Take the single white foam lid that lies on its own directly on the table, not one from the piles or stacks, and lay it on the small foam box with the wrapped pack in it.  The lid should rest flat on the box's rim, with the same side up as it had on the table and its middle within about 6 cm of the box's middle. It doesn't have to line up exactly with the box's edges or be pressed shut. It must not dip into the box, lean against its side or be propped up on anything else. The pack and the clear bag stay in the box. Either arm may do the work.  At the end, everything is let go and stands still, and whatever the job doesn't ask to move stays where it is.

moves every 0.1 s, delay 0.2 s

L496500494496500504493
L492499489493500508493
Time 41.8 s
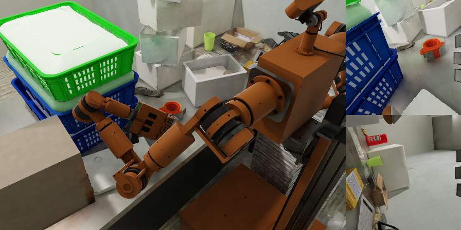C542 R641711602439534571436532430114e722727542 L464720476438535570575499566121e473705401

L487499480487501513500e482473482
L483499473482502518500e477464479
L478497467480502522500
L476497465479501523500
L480501469481501521500e488474493
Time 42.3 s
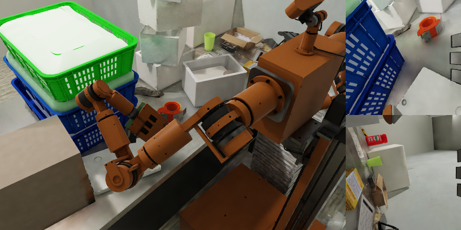C542 R641711602439534571436532430114e722727542 L459720466432536564573529562115e467695396

L482504473483501518500e490476491
L488510485490501510500
L496515498498501503500
L499509500e499492490
L499502500e497490493
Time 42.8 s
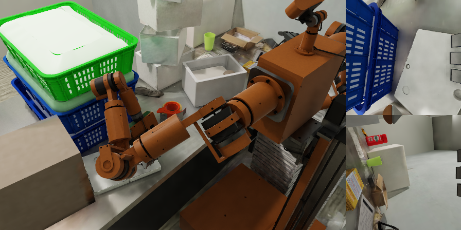C542 R641711602439534571436532430114e722727542 L451724453423532556561563548115e463686393

hold
hold
hold
hold
hold
